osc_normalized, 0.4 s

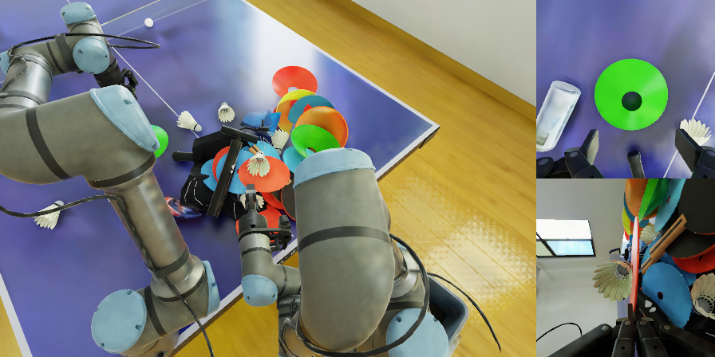R 371 70 157, 97 15 -17, -17 -3 -99, 1. L 636 507 184, -1 -1 -100, 90 -43 -1, 88. Camera -102 -10 922, 55 4 -83, 7 -100 0

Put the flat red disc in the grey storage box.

[0.360, -0.620, 0.045, -0.007, -0.028, -0.434, 0.99, 0.000, 0.000, 0.000, 0.000, 0.000, 0.000, -1.00]
